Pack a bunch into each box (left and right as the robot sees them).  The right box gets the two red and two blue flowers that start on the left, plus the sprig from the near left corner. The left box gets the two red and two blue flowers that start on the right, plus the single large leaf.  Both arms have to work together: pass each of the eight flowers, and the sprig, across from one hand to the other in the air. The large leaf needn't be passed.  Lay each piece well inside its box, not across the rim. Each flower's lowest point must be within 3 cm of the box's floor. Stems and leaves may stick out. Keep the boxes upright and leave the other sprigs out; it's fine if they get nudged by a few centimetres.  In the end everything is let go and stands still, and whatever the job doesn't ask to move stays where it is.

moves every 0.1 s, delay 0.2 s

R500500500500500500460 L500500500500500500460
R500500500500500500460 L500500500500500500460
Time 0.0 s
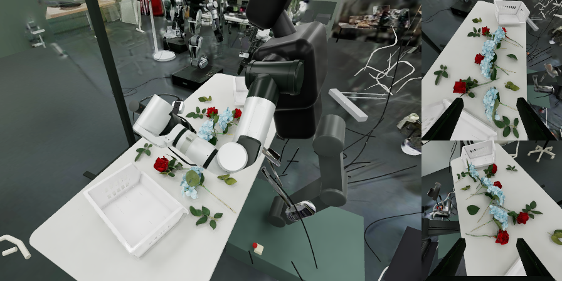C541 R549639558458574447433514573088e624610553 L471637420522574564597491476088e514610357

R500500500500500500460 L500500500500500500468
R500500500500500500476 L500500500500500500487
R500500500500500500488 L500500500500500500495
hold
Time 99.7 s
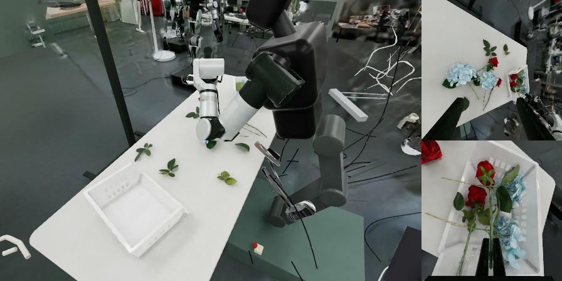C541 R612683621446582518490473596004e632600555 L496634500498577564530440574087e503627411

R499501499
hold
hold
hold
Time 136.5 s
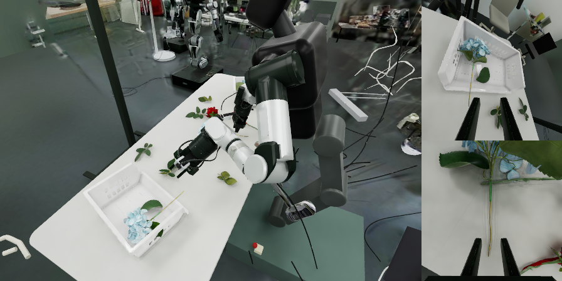C541 R537707512477597496486500599031e610633531 L465667394429565476434447553032e541618354

R499512498e496502496
R498502498
hold
hold
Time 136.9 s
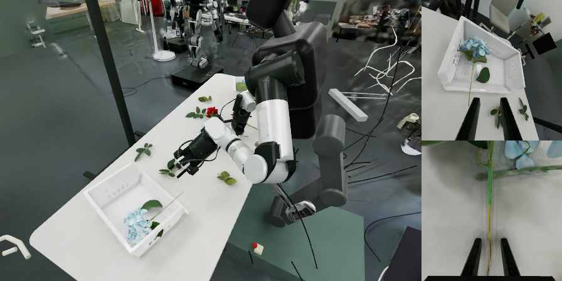C541 R536716512478597496486501599031e608635528 L465667394429565476434447553032e541618354

hold
R499500499500500500468
R500500499500500500468
R500500500500500500482
hold
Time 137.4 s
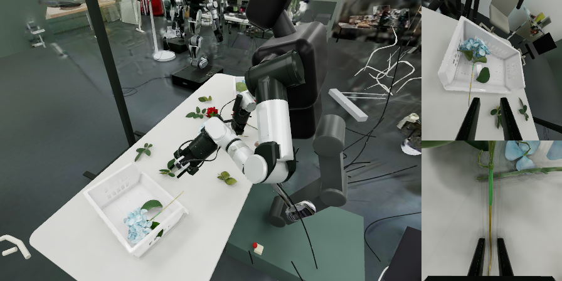C541 R535716512478597496486501599011e607635528 L465667394429565476434447553032e541618354

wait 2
R500494500
R500488500
R500476501
R502468502
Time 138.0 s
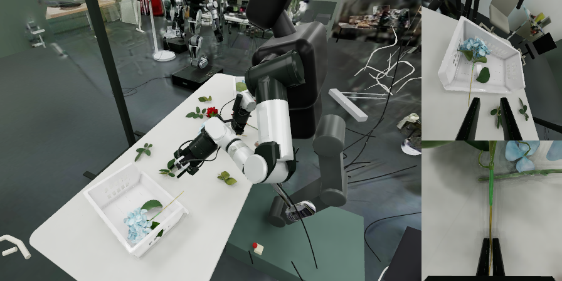C541 R535715511478597496486501599003e608635528 L465667394429565476434447553032e541618354

R501470502
R501476502
R501487501
R500496501
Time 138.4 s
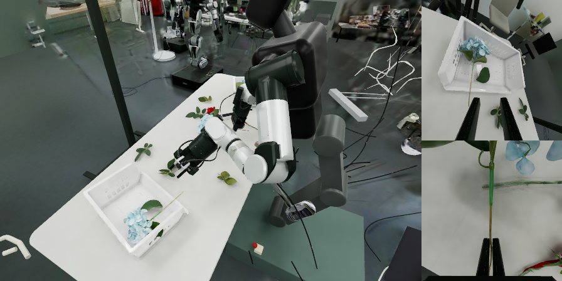C541 R535703511478597496486501599003e609633530 L465667394429565476434447553032e541618354

hold
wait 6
R493498501499502501498e496500501
R473491503495507502498e481501504
R445478504490513504498e460501507
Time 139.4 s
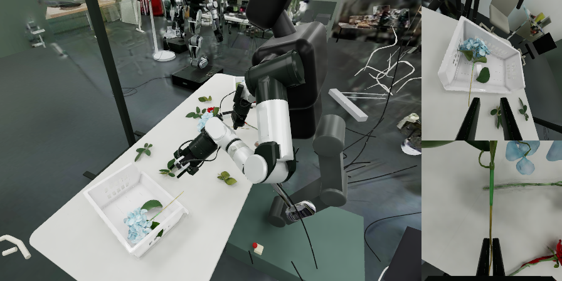C541 R535701511478597496487501599003e608633531 L465667394429565476434447553032e541618354

R420460501484517506498e442497508
R406443494479519508498e432491507
R402427485476518508498e428484505
R410416477474515507498e430478502
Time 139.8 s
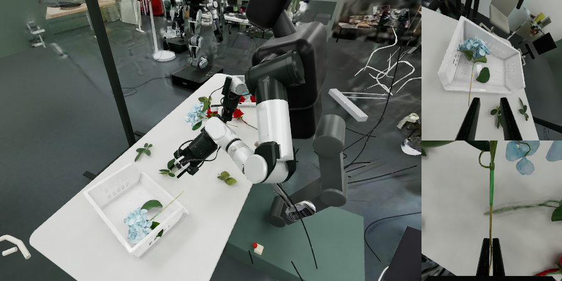C541 R513691512472594483508520598003e593632534 L465667394429565476434447553032e541618354

R424414473475511507498e440475499
R444425475479506505498e454477497
R467451482487502503498e471484497
R486478491495501502498e488493498
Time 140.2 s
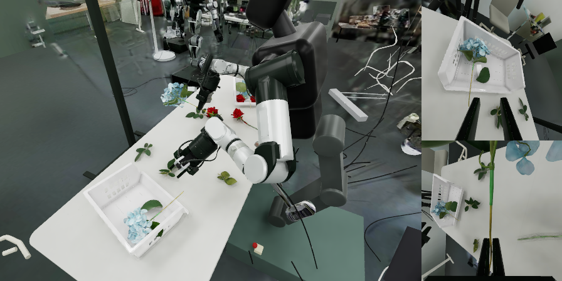C541 R481660503459581458524554581003e569625535 L465667394429565476434447553032e541618354

R496495497
R499499498
hold
R499499498
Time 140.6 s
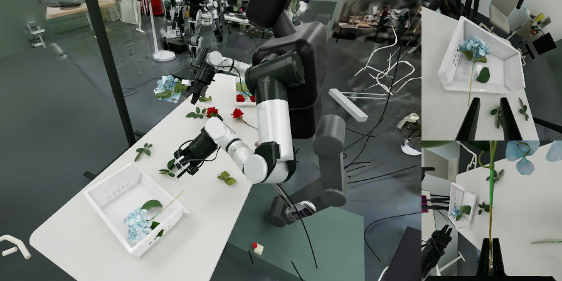C541 R476652500457577452524561576003e562621534 L465667394429565476434447553032e541618354

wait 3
L498500510501504500500e497500501
L494498536503514501500e489501502
L491494570506526502500e477502505
L495488597509537502500e467502508
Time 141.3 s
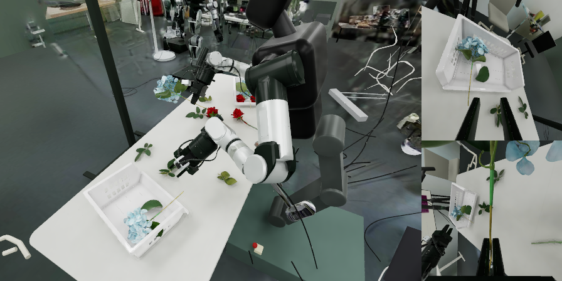C541 R475651499457577452524561576003e562621534 L464667397427566480436447556032e540618354

L506481613510545504500e461500510
L521474616509548507500e458497512
L537469610509549508500e456494513
L548467595509547508500e459490513
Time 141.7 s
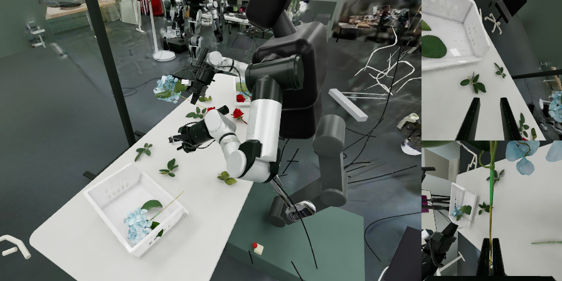C541 R475651499457577452524561576003e562621534 L464661437427562530477437574032e527617357

L553469575508542509500e463488512
L551474555506536508500e469488511
L541481535504527506500e477490508
L524487519503515504500e487493505
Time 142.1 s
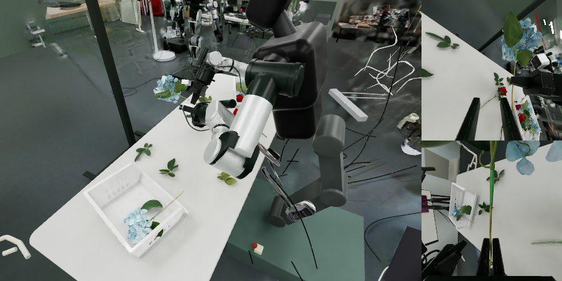C541 R475651499457577452524561576003e562621534 L483649473456548576532429563032e512614362

L510495507502506502500e494497502
L503498502
hold
hold
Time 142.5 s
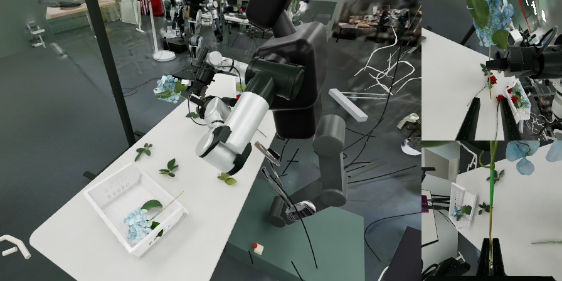C541 R475651499457577452524561576003e562621534 L492645480469543585547429553032e507612364

hold
L494506509500499499500e497506510
L485517528499497498500e492519530
L481525544498497497500e489527547
L488519540e491520542
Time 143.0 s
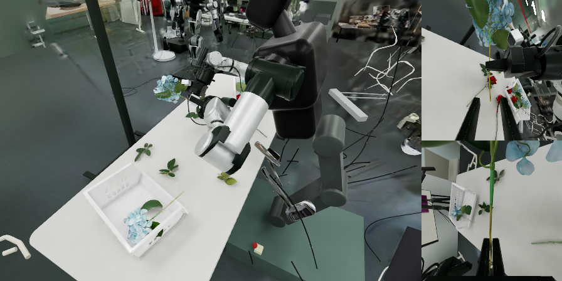C541 R475651499457577452524561576003e562621534 L490647483469543585545429553032e506613366

L495508520e495508521
L499503505
hold
hold
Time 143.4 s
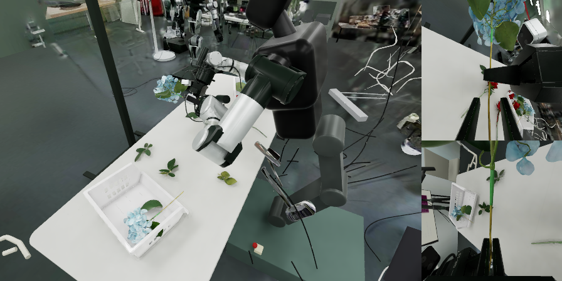C541 R475651499457577452524561576003e562621534 L487652495469545584543428555032e503620379

hold
L499501500500499500468
L499500500500499500468
L500501500500500500482
hold
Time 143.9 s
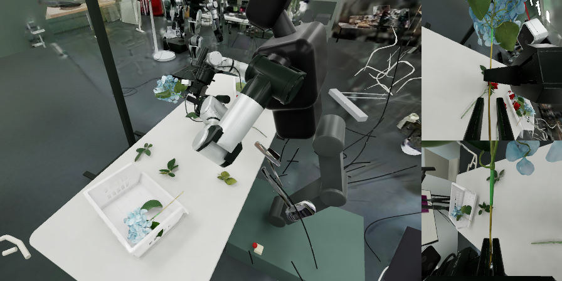C541 R475651499457577452524561576003e562621534 L486652495468545583543428555011e503620379

hold
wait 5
R501499501500500500530
R501498501500500500530
R506487507500500500521
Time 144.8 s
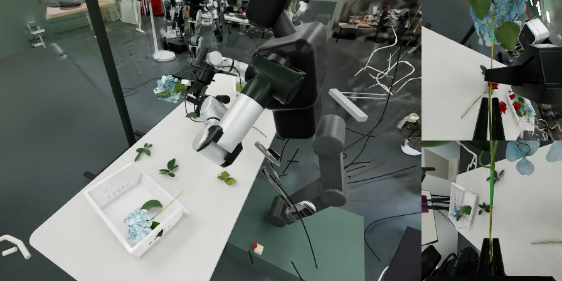C541 R475651499457577452524561576007e562621534 L486653495468545583543428555003e503620379

R510477513
R514465521
R517456524
R509471517
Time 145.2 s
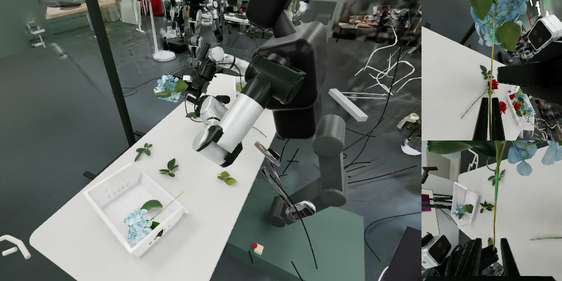C541 R479645501458576451524561575031e563620536 L486653495468545584543428555003e503620379

R502491508
R501500503
R500501502
R500501502
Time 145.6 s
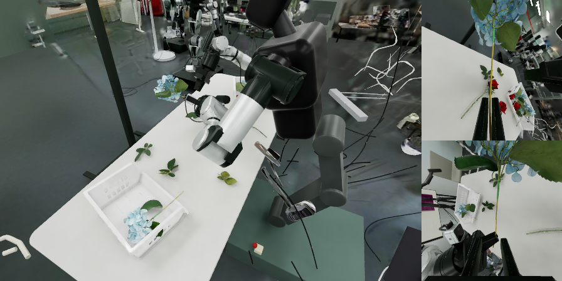C541 R482635506457576452524561576031e564617541 L486653495468545584543428555003e503620379

R500501502
R500501502
R500501502
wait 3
L494501498500497499498e501501500
L480504494501491499498e506505500
L459509486503481498498e514511499
L442516474504473497498e521515499
L432522459504466497498e527517498
L429528441504462497498e532518498
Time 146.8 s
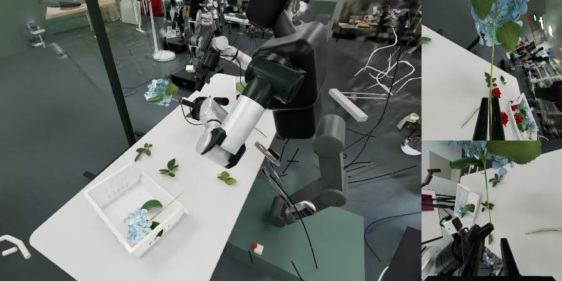C541 R482635506457576452524561576031e564617541 L475655491454543578531426559003e507623379

L434533424504460497498e536517497
L444536409503459498498e537515497
L459537402502460499498e537512498
L474535402500464500498e535510498
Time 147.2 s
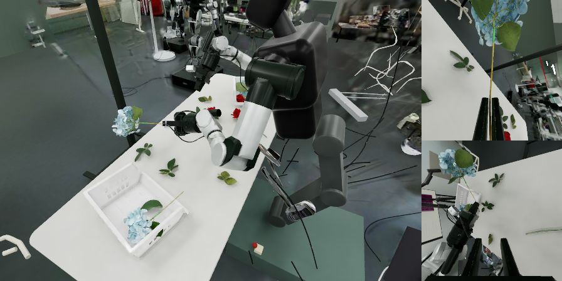C541 R482635506457576452524561576031e564617541 L448666465421541545494421561003e520630378

L487530412499471501498e530507498
L496522430499478501498e523504498
L500513456499487500498e514502499
L500505482499495500498e506501500
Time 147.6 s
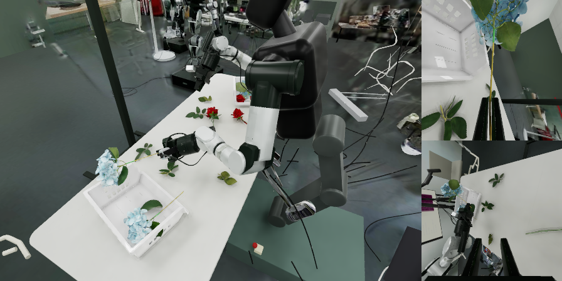C541 R482635506457576452524561576031e564617541 L439677432408539508470420552003e532633377

L499501496
hold
hold
hold
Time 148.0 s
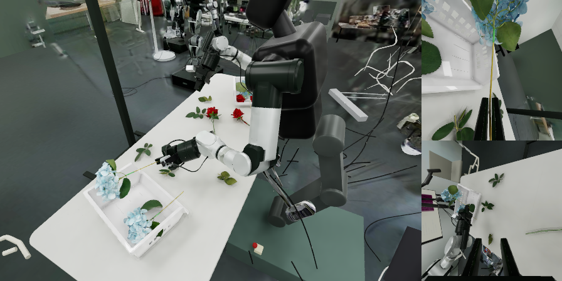C541 R482635506457576452524561576031e564617541 L439680422408539497464420549003e536634378

L498506500501500500498e498501502
L496519502503500498498e493501506
L494535504505500496498e486502510
L492544503505501495498e482502513
L492544499504501495498e481501513
L493536496503500495498e483500511
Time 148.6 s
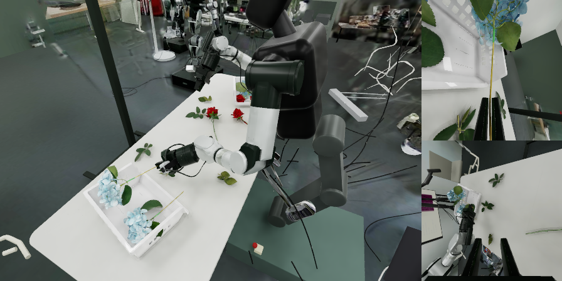C541 R482635506457576452524561576031e564617541 L438690422410543500461419544003e533634380

L495522496501500497498e489500507
L497508498e495500503
hold
hold
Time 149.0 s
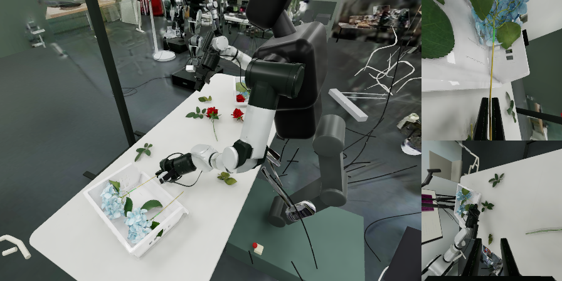C541 R482635506457576452524561576031e564617541 L436703421412548501457420541003e527635384

hold
hold
L500498501500500500530
L501497500500500500530
L509487500501500500521
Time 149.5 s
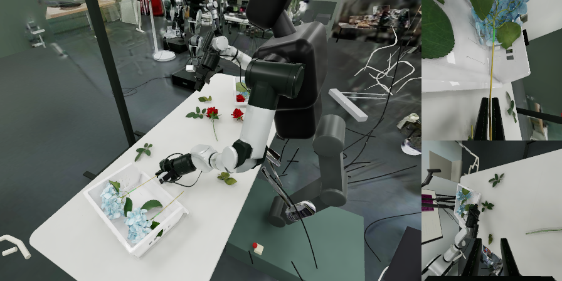C541 R482635506457576452524561576031e564617541 L435703421412548501457420541007e527635384

L517479499
L512464500
L504454500
L500448500
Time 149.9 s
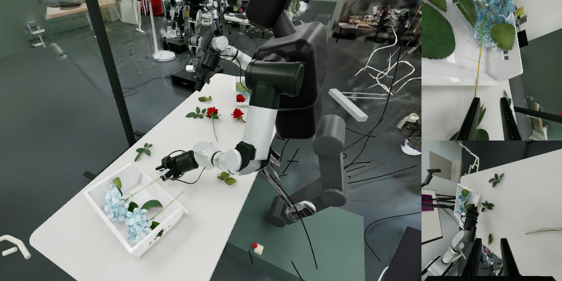C541 R482635506457576452524561576031e564617541 L439697421412548501457420541031e530633379

L501449500
L500449501
L500449501
L500469500
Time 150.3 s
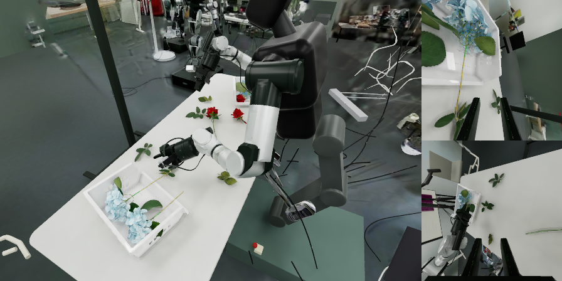C541 R482635506457576452524561576031e564617541 L439677421412548501456420541031e530629370

L500489500
L502501499
hold
hold
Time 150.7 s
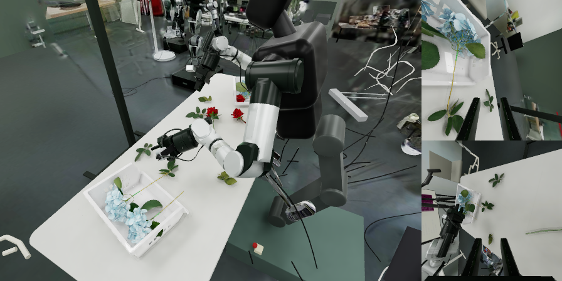C541 R482635506457576452524561576031e564617541 L439666421412548502457419540031e528626366

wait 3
R500503500500501498500e500500500
R501513502501505495500e500502498
R502527503502510490500e501505495
R505541503502514486500e501508492
R508551503503518483500e502510489
R512557505504521481500e502511488
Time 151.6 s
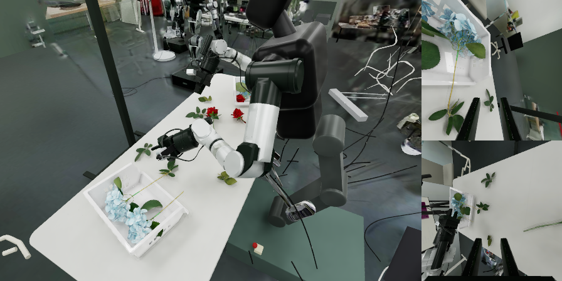C541 R482643509460582459538556573031e564618540 L439666421412548502457419541031e528626366

R517561505506523481500e502511487
R521562506509524481500e503512486
R524560507510523482500e503512484
R526555507511522485500e503511484
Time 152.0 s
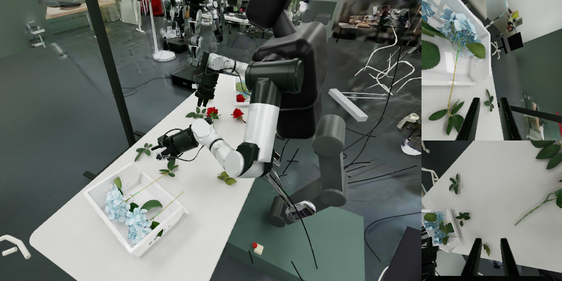C541 R488666513472593478574536558031e565622535 L439666421412548502457419541031e528626366

R527549507512521488500e504511486
R526543506513518490500e504509486
R523535505512515493500e503508487
R519526504510512495500e503507489
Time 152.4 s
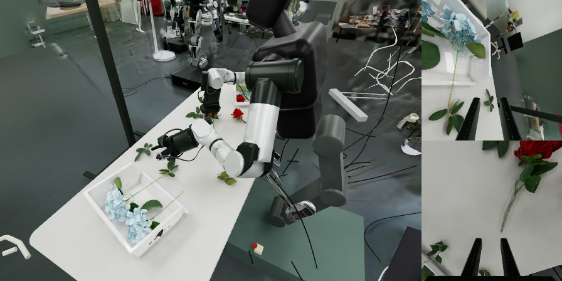C541 R498688517488599502594511533031e567626530 L439666421412548502457419541031e528626366

R515519503508509497500e502505492
R509511500504505498500e501503495
R503505498e500501497
R500501497
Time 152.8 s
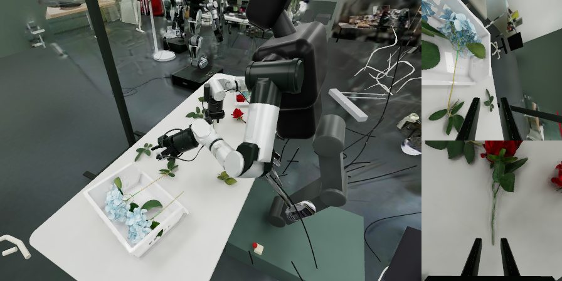C541 R505697520496598517598501517031e568629526 L439666421412548502457419541031e528626366

R499499497
R499499497
R499500498
R499500498
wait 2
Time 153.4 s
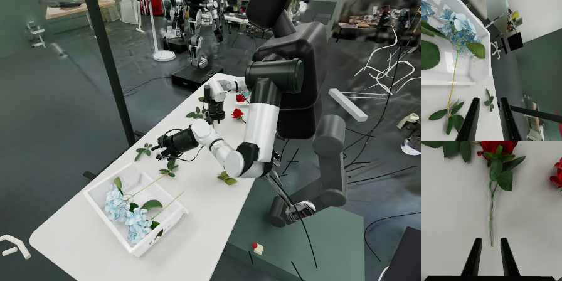C541 R505698520497598517599500517031e568629526 L439666421412548502457419541031e528626366

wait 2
R499504500e499500498
R497515502e496500495
R496528504e493499492
R497535506e490499489
R499536506e490499488
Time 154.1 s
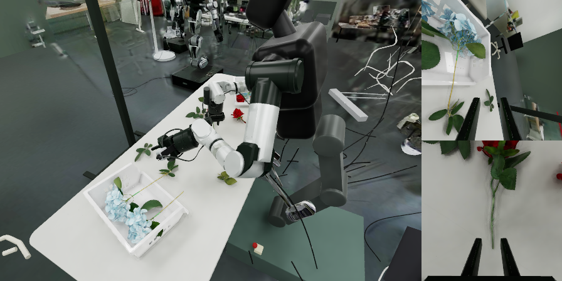C541 R504703520496598517599501516031e567629524 L439666421412548502457419541031e528626366

R501530506e491498490
R502518504e494499493
R501507502e497499497
hold
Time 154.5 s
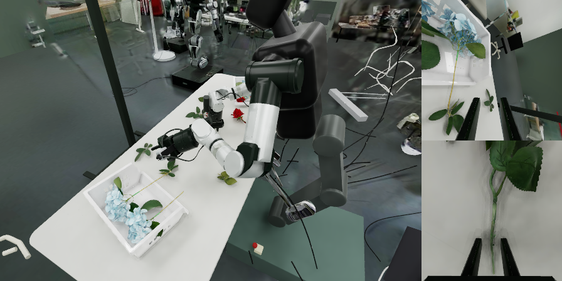C541 R504716523497598517599500516031e564629520 L439666421412548502457419541031e528626366

hold
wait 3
R500501500
R500502500
hold
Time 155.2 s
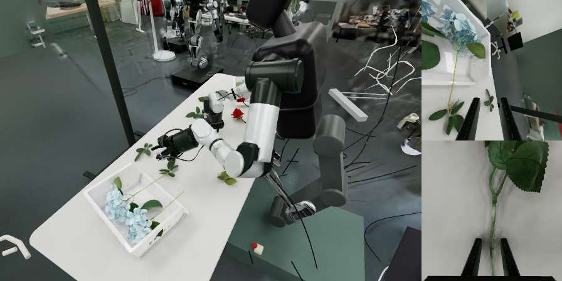C541 R504717523497598517599500517031e563629520 L439666421412548502457419541031e528626366

R499501499
R499502499
R500502499e496496505
R500502500e496495506
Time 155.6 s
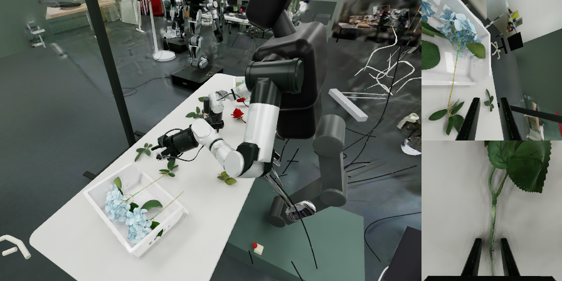C541 R504718523497598517599500516031e563628520 L439666421412548502457419541031e528626366

R500500500500500500500
hold
hold
hold
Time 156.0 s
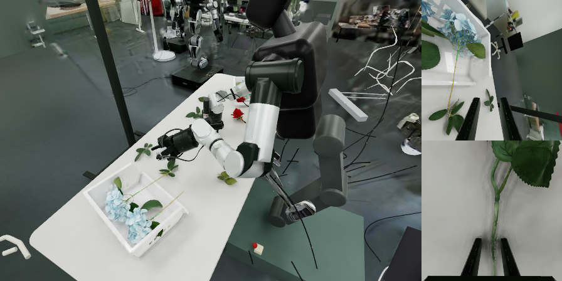C541 R504718522496599516599501517031e562627520 L439666421412548502457419541031e528626366

hold
R501501501500500500469
R500501500500499500469
R500500500500499500482
